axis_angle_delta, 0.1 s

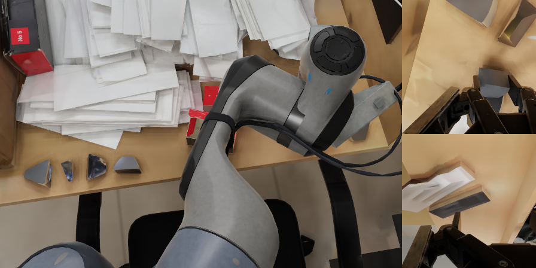R 353 -506 403, 51 -1 -86, -1 100 -2, 87. L 325 -254 29, 19 -17 -97, -47 85 -24, 40. Camera 6 -11 861, 32 0 -95, -13 -99 -5

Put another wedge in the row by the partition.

right position: 0.0 0.0 0.0; gripper: 8.8
left position: -1.9 1.3 4.1; rotation: -0.35 0.13 -0.93 2.8; gripper: 0.0
